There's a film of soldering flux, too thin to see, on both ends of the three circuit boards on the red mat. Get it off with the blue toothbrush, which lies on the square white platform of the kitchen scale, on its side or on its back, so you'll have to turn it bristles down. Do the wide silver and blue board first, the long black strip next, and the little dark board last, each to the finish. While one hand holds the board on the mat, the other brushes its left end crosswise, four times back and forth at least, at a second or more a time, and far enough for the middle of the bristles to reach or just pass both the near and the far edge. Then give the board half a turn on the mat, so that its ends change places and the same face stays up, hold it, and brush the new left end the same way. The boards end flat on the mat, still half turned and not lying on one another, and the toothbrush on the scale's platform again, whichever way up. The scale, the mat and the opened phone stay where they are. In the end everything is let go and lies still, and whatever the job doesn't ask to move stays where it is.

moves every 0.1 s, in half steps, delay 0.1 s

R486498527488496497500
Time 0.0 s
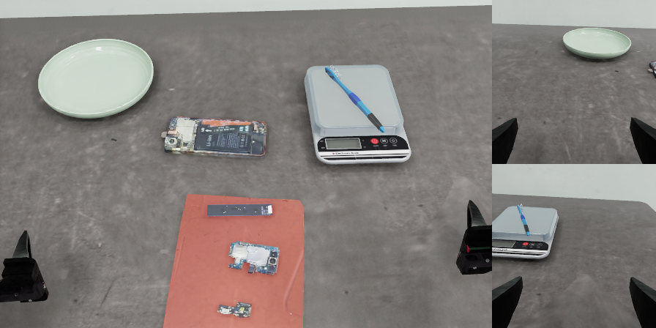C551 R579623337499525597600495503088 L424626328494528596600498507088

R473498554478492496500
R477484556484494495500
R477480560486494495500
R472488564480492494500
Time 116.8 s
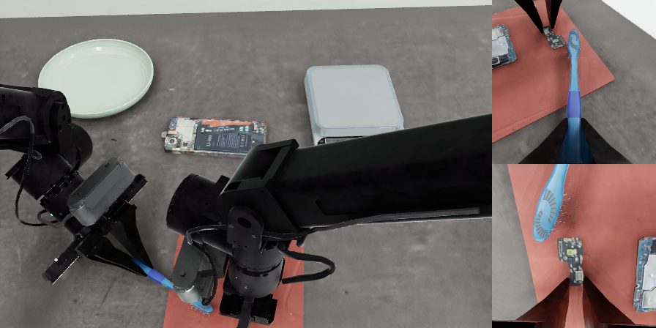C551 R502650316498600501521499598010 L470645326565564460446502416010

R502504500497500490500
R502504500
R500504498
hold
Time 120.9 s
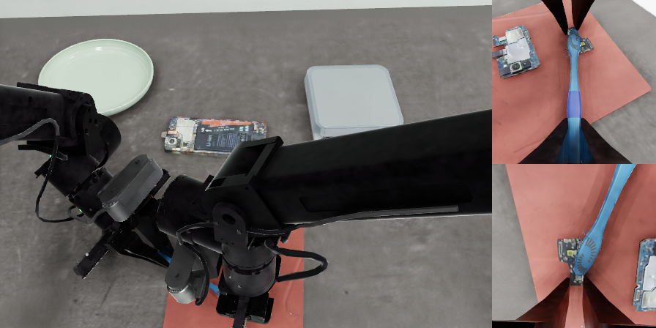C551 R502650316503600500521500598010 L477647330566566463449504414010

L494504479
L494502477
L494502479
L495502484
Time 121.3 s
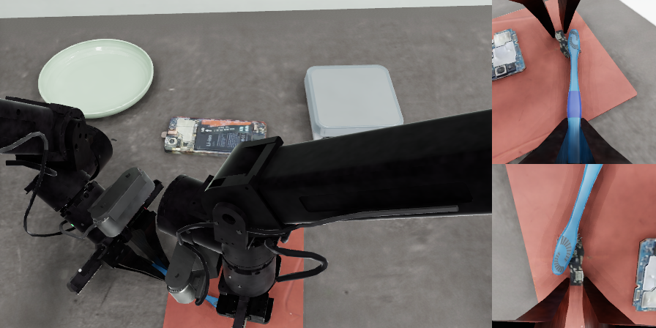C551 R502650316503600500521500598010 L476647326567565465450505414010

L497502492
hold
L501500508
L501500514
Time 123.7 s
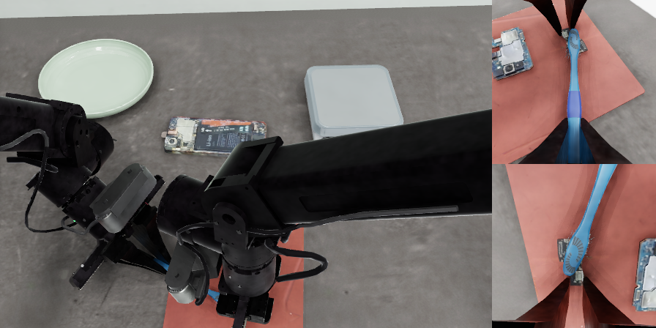C551 R502650316503600500521500598010 L477647329567566467450507414010

L499504510
L498504504
L497504492
L495504486
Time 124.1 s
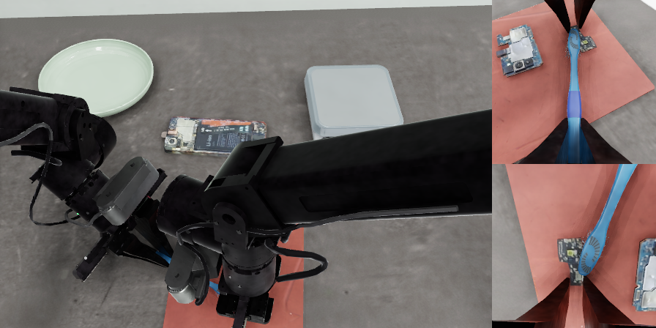C551 R502650316503600500521500598010 L477647330567566467450507413010

L494504477
L492504473
L494504475
L496502482
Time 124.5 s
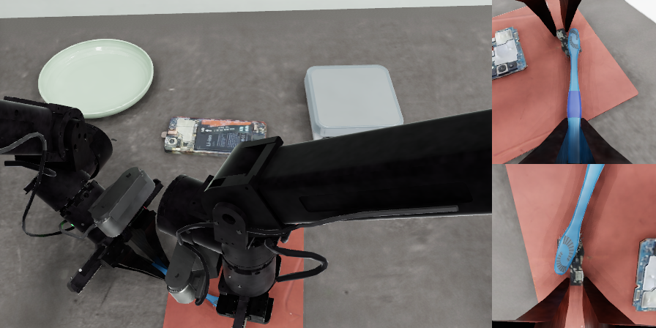C551 R502650316503600500521500598010 L476647326567566466451505413010

L497502492504502502491
hold
L501502506
L503502512
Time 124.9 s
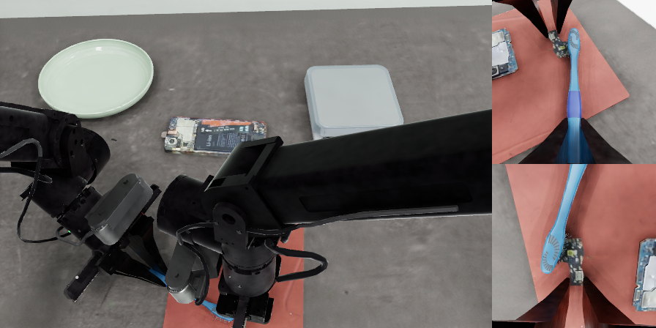C551 R502650316503600500521500598010 L475647324566567466450506413010

L504502522
L504504526
L502504522
L500504518
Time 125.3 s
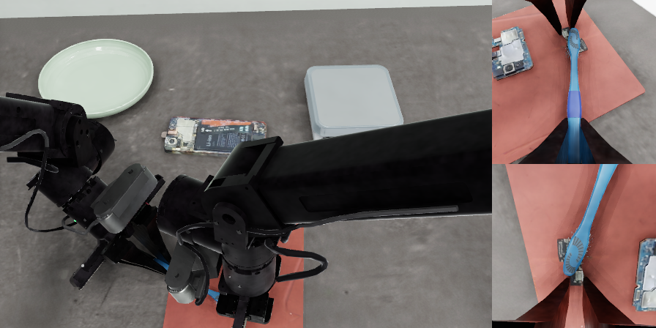C551 R502650316503600500521500598010 L477647329567567467450507414010

L499504510
L498504504500500504491
L497504494
L495504486
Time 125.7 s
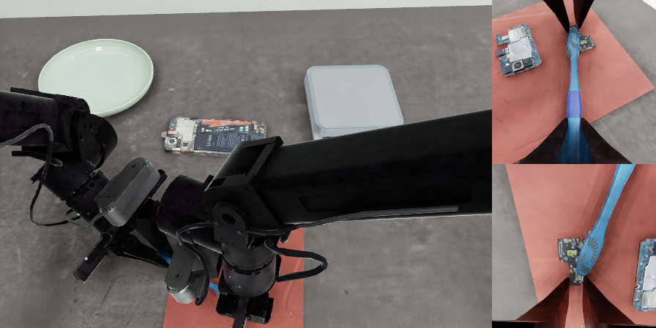C551 R502650316503600500521500598010 L477647330567567467450507414010

L492504477
L492502475
L494502477
L496502482
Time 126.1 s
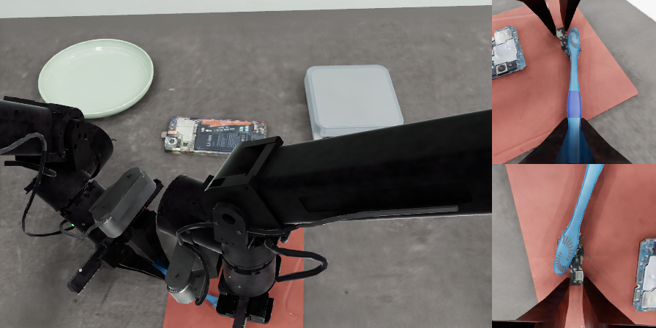C551 R502650316503600500521500598010 L476647326566567466450506413010

L499502490
L498502496
L499502506504500504491
L501502514
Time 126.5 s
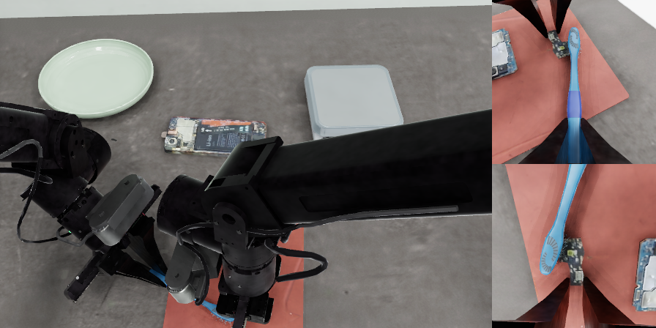C551 R502650316503600500521500598010 L476647324566567467450506413010

L504502524
L506504529
L502504522
L500504518
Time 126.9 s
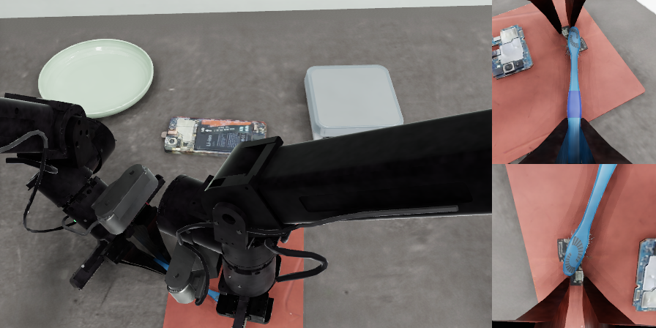C551 R502650316503600500521500598010 L476647328566568468450507413010

L499504510
L498504504
L497504492
L495504484
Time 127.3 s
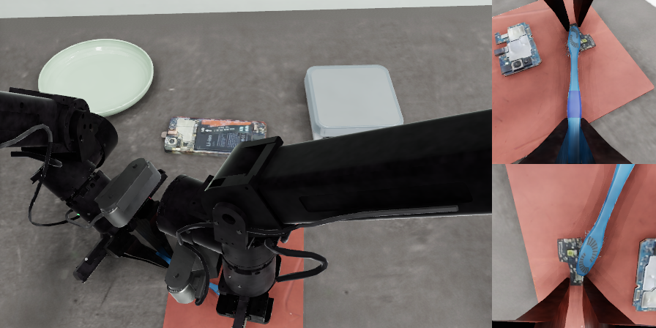C551 R502650316503600500521500598010 L477647330566568468450507413010

L494504479
L495502490
L497502492
L497502490
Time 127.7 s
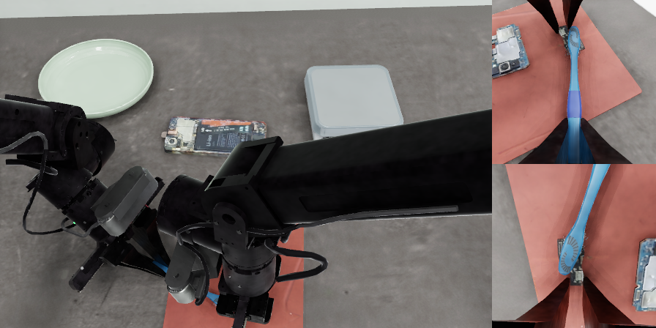C551 R502650316503600500521500598010 L476647327565568467450506413010

L497502486
L497502486
L497502490
L498502496
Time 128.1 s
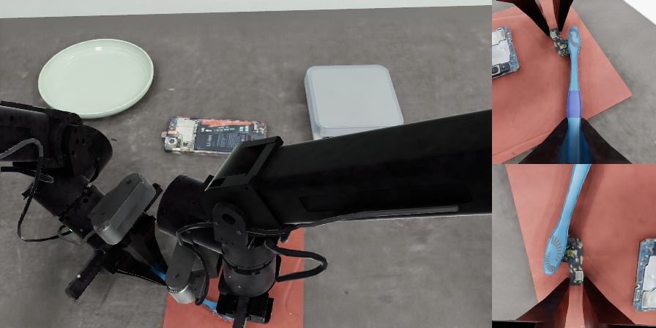C551 R502650316503600500521500598010 L476647324565568467450506413010

hold
hold
hold
hold
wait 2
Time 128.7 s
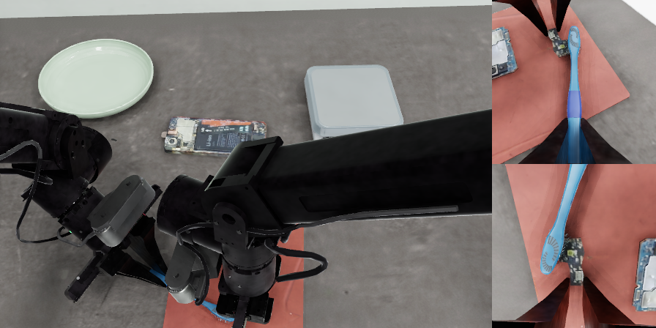C551 R502650316503600500521500598010 L476647324565569468450506414010

hold
R500502500 L494494501
R500500500 L488486501
R500500500500500500524 L478480504
R500500498500500500524 L473478506
R501500506504502500514 L478486504
